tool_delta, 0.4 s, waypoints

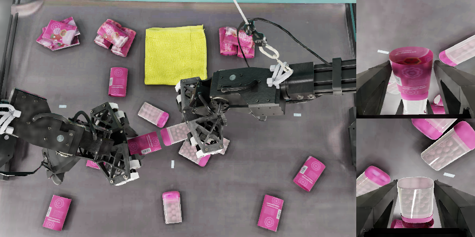R 22 732 187, -23 97 -8, 29 -1 -96, 34. L -88 733 149, 36 93 12, -31 -1 95, 41. Camera 806, 0 96 28, 100 0 0

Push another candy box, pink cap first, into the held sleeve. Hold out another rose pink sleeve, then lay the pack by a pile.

R478502503500499500489 L500500500500500500489
